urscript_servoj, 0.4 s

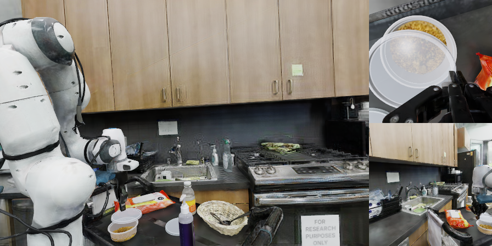R joints 3 -17 32 -167 13 154 40, 300 174 87, 3 -1 -100, 32 95 0, 5. Camera -174 -537 459, 81 59 -3, 59 -81 -7
servoj([0.0477, -0.2948, 0.5611, -2.9072, 0.2338, 2.6908, 0.7021])
rq_move(242)

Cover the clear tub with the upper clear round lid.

servoj([0.0717, -0.2701, 0.5799, -2.9062, 0.2723, 2.6930, 0.7285])
rq_move(254)
